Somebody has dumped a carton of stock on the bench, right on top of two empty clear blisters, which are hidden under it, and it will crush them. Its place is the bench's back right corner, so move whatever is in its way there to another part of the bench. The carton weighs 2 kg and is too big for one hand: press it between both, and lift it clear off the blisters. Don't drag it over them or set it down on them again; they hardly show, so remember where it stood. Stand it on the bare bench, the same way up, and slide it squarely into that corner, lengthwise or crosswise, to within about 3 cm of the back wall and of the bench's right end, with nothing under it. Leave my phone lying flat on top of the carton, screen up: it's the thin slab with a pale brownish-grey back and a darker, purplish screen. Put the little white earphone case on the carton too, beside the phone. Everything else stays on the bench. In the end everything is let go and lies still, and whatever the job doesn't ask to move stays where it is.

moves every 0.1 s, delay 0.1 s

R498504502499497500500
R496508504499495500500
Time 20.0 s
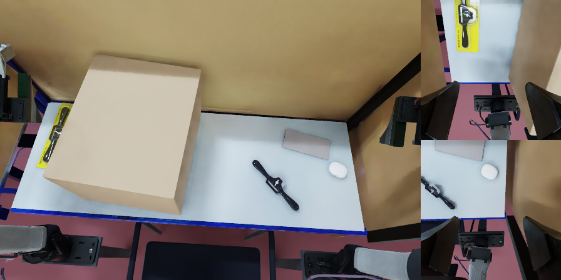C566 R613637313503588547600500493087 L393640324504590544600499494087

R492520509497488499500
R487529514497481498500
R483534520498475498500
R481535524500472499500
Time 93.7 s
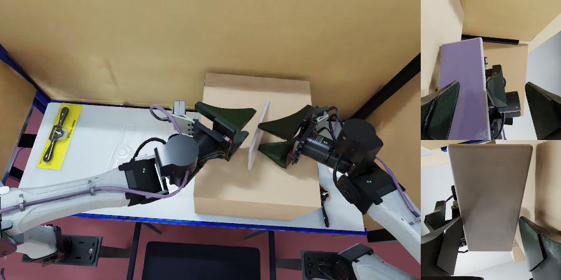C566 R532642316419522555510597476076 L524630318562508578502400508086

R500450502516504512490
R503450505517505512490
R504450506517505511490
R504451505517505511490
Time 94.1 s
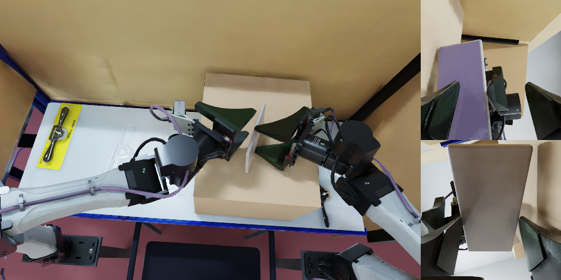C566 R530641315418521553509597476076 L524630318562508578502400508086

R504452505517505511490
R504452505517505511490
R504452505517505511490
R504452505517505511490
R504452505516505511490
R503455505516505510490
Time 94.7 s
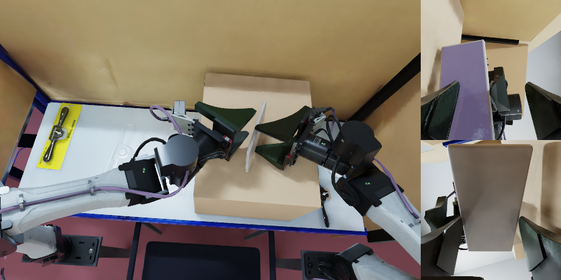C566 R530640315418519554508597477076 L524630318562508578502400509086

R503460505515504509490
R502461505514504509490
R502461505514504509490
R502462505514504508490
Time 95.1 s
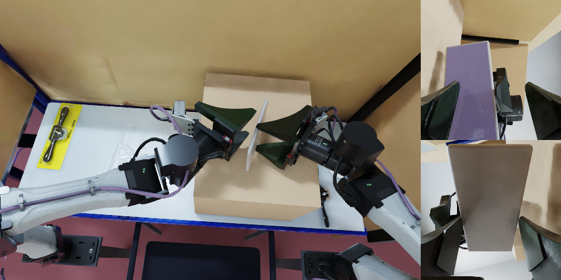C566 R531639315418518555507597478076 L524630318562508578502400509086

R502462505514503508490
R502462504514503508490
R502462504514503508490
R502462504514503508490
R502462504514503508490
R502462504514503508490
R502463504514503508490
R501466503512502508490
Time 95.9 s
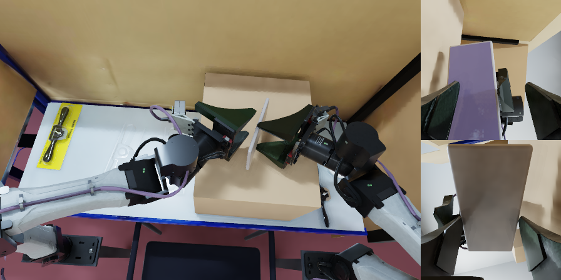C566 R531637315419516556505598480076 L524630318562508578502400509086

R500472503510502506490
R500477503508501505490
R500479503508501504490
R500479502508501504490
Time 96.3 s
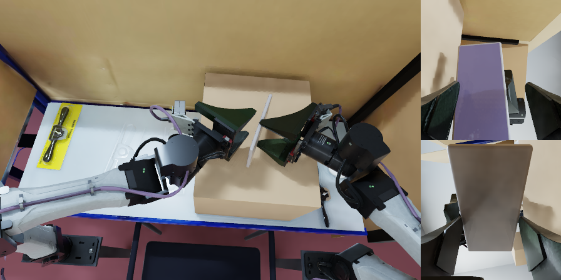C566 R531634316419512558503599484076 L524630318562508578502400509086

R499479502508501504490
R499474502510501506490 L498500504
R499469502512501507490 L496500509
R499465501514500508490 L495500513
R498464499515500508490 L495500514500502500500
R496468497513499507490 L497500512499504500500
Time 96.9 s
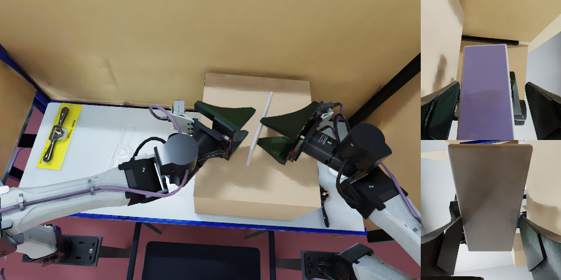C566 R531632316419508558501599488076 L523630319562508578502400509086

R495472495511498506490 L501500506499506500500
R494476494509497505490 L505500498499509500500
R493478493508497505490 L508499493500510499500
R494478494508498505490 L506498495500508499500
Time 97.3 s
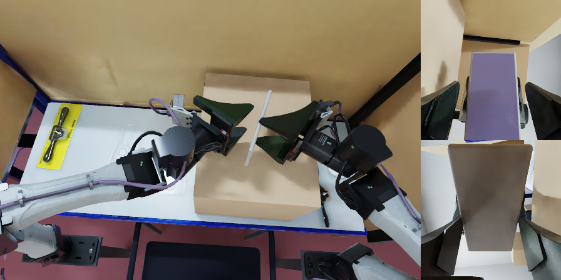C566 R529630314418505557500600491076 L523630321565509576503400509086

R494478494508498505490 L506498495500507499500
R495479495507498505490 L505498495500507499500
R496479495507498505490 L505498495500507499500
R496480495507498505490 L505498495500507499500
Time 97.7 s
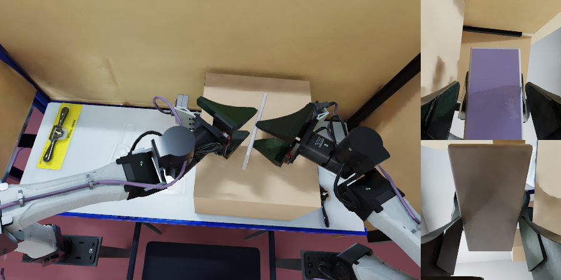C566 R527629313416505555500600491076 L525631319569510571504401510086

R495480495507498505490 L505498496500507499500
R496480496507499505490 L503498498500505499500
R498480498507499505490 L502498500500503499500
R500480500507500505490 L500498501
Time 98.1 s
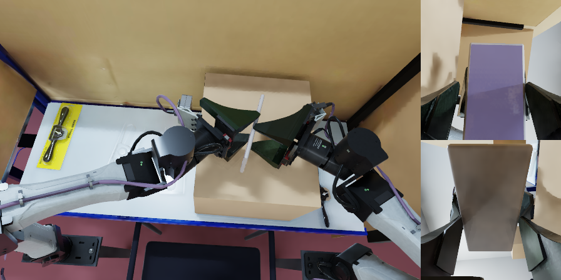C566 R526629311415504553500600492076 L526631317573510568504401510086

R500480500507500505490 L500498502
R500481501507500504490 L500498502
R500481501507500504490 L500498502
R500481501507500504490 L500498502
R500481500507500504490 L500498502
R500481501507500504490 L500498502
R500482501507500504490 L500498503
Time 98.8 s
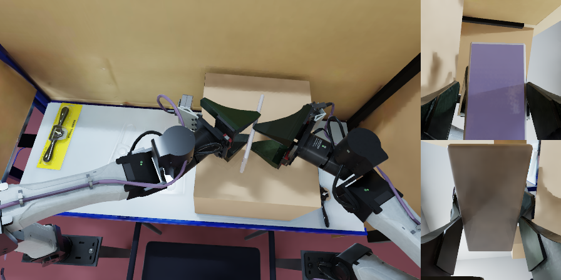C566 R526629311415504553500600492076 L526631316573510567504401510087

R500481500507500504490 L500498502
R500481500506500504490 L499498502
R500482501506500504490 L500498502
R500482501506500504490 L500498502
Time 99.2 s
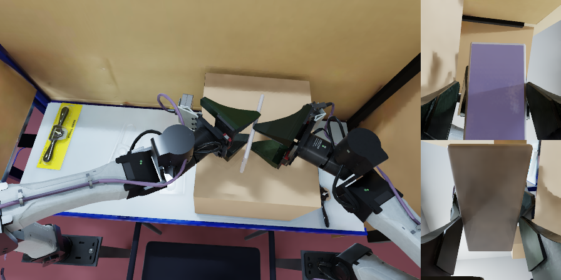C566 R526629311415504553500600492076 L526631317574510567504401510087

R500482500506500504490 L499498502
R500482500506500504490 L499498502
R500482500507500504490 L500498502
R500482501507500504490 L499498502
R500482500506500504490 L499498502
R500482500506500504490 L500498502
R500482501506500504490 L500498502
R500482501506500504490 L500498502
R500482500507500504490 L499498502
R500482500506500504490 L499498502
R500482501506500504490 L500498502
R500482500506500504490 L499498502501500499464
R500482500507500504490 L500498502501500499464
R501481501507500504490 L499503502500500501475
R501481501507500504490 L499503501500500501475
